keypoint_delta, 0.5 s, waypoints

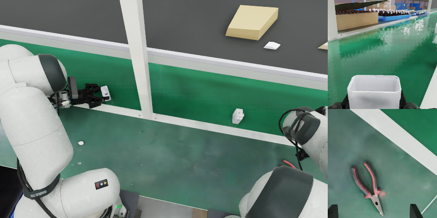R 550 776 221, 19 98 -4, 89 -16 42, 89. L -292 911 567, 92 25 30, 32 -3 -95, 56. Camera 950, 0 89 46, 100 0 0

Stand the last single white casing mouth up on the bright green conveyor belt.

R500500500504499502496500498 L496518506489494540514489465
